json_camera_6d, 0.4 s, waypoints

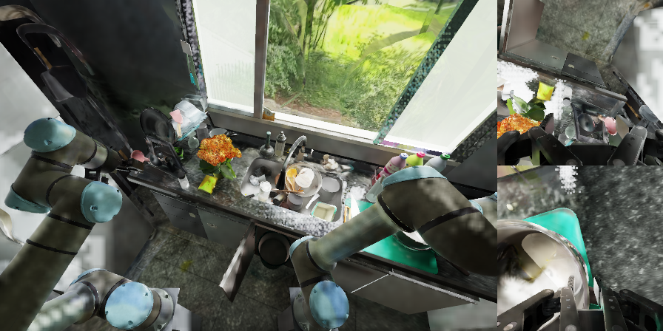R 842 308 900, -3 64 77, 83 45 -34, 31. L -424 19 725, -1 27 96, -100 1 -1, 88. Camera 959, 0 -66 -75
{"right": {"position": [0.842, 0.308, 0.900], "rotation": [0.560, -0.629, 0.539, 0.828, 0.447, -0.338], "gripper": 0.031}, "left": {"position": [-0.424, 0.019, 0.725], "rotation": [0.017, 0.963, -0.268, -1.000, 0.014, -0.013], "gripper": 0.088}}

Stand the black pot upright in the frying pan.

{"right": {"position": [0.842, 0.292, 0.881], "rotation": [0.562, -0.629, 0.537, 0.827, 0.450, -0.337], "gripper": 0.032}, "left": {"position": [-0.424, 0.019, 0.725], "rotation": [0.017, 0.963, -0.268, -1.000, 0.014, -0.013], "gripper": 0.088}}
